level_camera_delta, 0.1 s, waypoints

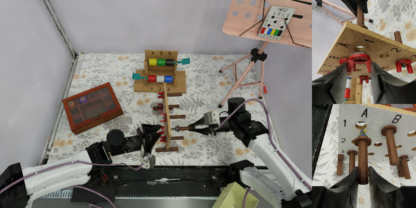R 149 708 292, -97 26 2, -5 -26 96, 15. L 16 707 274, 96 12 26, 3 86 -50, 37. Camera 896, 1 87 50, 100 -1 0

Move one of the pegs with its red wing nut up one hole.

R495498502501500500485 L505496502500499499484
